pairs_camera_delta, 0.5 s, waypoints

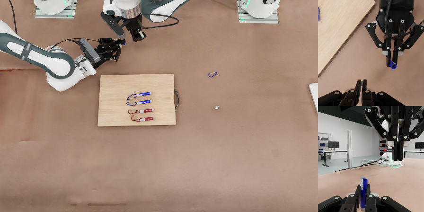R -165 -290 1089, 78 -59 20, 62 75 -24, 13. L -97 -283 1019, 1 30 95, -62 -75 24, 7. Camera 1030, 0 -32 -95

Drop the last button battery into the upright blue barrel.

R: position x=+0 y=+0 z=+0 grip=-13 | L: position x=-49 y=-26 z=+12 rotation rx=+1.0 ry=+0.9 rz=-0.8 grip=-7
